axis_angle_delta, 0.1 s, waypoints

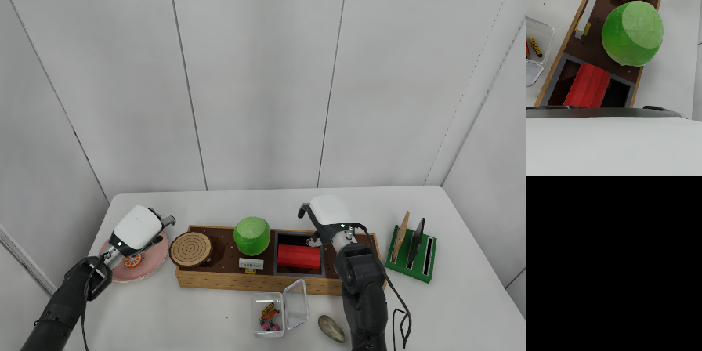R 526 -78 174, 21 55 -81, 90 21 37, 58, tips -62 113 176, -56 193 166, -41 122 106, -58 127 97, -85 124 93. L 573 301 120, 62 -17 -77, 51 -66 55, 43, tips -5 121 187, -5 183 181, 5 124 115, 24 129 113, 45 130 116. Camera 13 36 834, 74 -1 -68, -2 -100 -1

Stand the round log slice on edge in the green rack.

right position: 0.0 -0.1 0.1; rotation: 0.14 -0.39 -0.91 0.3; gripper: 6.3; thumb: 0.0 0.1 0.0; index: 0.0 0.0 0.0
left position: -1.2 0.2 -2.6; rotation: -0.99 0.11 0.11 11.9; gripper: 3.9; thumb: 0.0 0.0 0.0; index: 0.0 0.0 0.0
